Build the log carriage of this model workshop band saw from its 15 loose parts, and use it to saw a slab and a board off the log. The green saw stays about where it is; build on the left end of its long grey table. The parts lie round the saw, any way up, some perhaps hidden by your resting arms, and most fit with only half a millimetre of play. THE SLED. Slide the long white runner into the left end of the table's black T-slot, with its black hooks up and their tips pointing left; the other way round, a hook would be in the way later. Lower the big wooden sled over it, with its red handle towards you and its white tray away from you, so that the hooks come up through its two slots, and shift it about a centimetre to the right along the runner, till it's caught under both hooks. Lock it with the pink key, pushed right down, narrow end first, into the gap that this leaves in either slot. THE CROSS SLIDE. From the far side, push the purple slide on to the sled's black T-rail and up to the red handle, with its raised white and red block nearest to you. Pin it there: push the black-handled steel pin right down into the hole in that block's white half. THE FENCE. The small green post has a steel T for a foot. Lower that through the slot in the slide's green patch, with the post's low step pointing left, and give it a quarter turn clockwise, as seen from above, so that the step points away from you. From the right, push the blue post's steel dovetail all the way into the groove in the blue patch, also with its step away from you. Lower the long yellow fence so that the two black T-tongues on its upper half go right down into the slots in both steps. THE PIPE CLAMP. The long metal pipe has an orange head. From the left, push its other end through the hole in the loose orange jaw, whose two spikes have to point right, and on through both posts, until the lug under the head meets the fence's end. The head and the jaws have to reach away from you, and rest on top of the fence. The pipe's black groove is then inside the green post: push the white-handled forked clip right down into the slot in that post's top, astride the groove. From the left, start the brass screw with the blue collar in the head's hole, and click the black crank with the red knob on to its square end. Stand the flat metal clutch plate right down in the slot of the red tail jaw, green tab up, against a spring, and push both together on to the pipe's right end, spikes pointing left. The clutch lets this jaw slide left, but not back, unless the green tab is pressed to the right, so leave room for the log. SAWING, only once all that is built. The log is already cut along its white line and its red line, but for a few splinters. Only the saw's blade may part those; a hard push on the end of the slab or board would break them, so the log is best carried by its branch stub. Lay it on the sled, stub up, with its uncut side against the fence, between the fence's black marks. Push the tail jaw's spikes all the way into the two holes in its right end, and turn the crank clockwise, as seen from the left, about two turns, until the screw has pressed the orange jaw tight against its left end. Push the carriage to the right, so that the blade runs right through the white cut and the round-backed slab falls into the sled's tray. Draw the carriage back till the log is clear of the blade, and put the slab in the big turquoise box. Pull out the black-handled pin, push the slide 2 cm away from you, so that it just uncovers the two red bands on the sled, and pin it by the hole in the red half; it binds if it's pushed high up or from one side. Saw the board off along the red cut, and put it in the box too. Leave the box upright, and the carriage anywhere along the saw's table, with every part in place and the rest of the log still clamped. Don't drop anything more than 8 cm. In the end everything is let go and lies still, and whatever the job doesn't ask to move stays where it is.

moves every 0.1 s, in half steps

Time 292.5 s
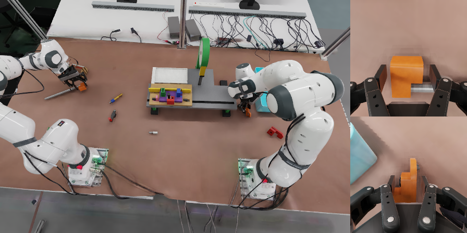C567 R628774379532587464426499432048e609627323 L335776426517595472410503457064e315651341

R500500500500500500460 L500500502500502500460
R500500500500500500460 L500500500500502500460
R500500500500500500469 L500500500500502500460
R502500500500500500473 L500500500500502500460
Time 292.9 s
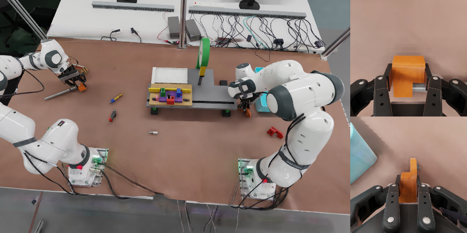C567 R628774379532587464426499432027e609627323 L335776426516595472410503457045e315651341

R502500500500500500473 L500500500500502500460
R502500500500500500473 L500500500500502500460
hold
hold
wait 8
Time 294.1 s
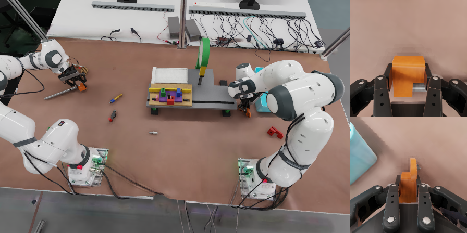C567 R628774379532588464426499432027e609627323 L335776426516595472409503458045e315651341

hold
R500484500 L498486500
R500468500 L498470500
R498442500500496502490 L500450500500494502490
R494416500498492504490 L502432500500490504490
R482380499496480508490 L508420496498476508490
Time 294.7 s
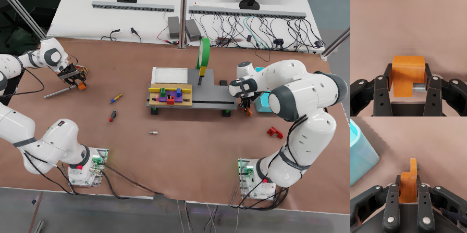C567 R627770380531588464428498431027e611625320 L335773428516595473410503457045e316650341

R474354499495470514490 L509412490497462514490e526438467
R460330502495460518490 L519404487495448520490e540424464
R452316502493452522490 L527400483495438522490
R444310505495448522490 L537400476493432524490
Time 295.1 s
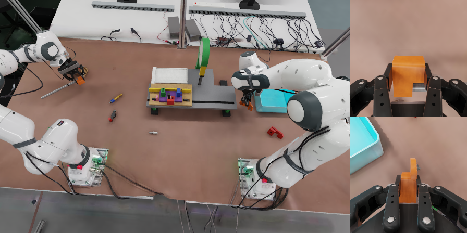C567 R621750381528590467443488419027e620618309 L338761431517596475422498438045e319644338

R440310505495448520490 L541402470493430526490
R438314507497446518490 L543404470493430526490
R438318509497446516490 L543408470495428526490
R440324511497446514490 L543412472495428526490
